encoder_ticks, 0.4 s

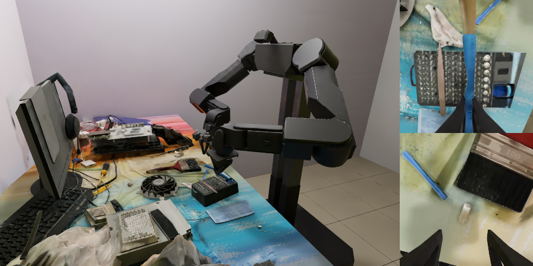R joints -47 19 94 -109 -50 -73 73, 325 -29 65, 20 6 -98, 33 -94 1, 51. L joints 37 -46 -55 97 53 -33 -71, 376 193 98, 7 -25 -97, -96 -27 0, 7. Camera 719 936 548, -32 -88 -34, -94 34 0
1517,2264,3114,802,1475,1213,2874,51,2470,1524,1418,3154,2654,1672,1242,7

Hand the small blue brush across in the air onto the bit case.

1537,2261,3108,827,1466,1234,2843,53,2461,1536,1410,3134,2627,1668,1267,0
